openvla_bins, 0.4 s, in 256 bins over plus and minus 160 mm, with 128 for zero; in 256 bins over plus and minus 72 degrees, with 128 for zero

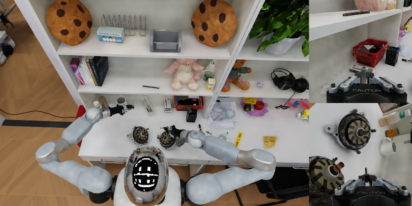R 72 182 1326, -59 -11 80, -28 -90 -33, 10. L -159 26 1362, 82 -18 55, 49 73 -48, 12. Camera 1368, 1 -57 -82

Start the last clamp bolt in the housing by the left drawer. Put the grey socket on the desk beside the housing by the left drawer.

97 151 121 143 135 102 0 127 154 162 128 129 129 0
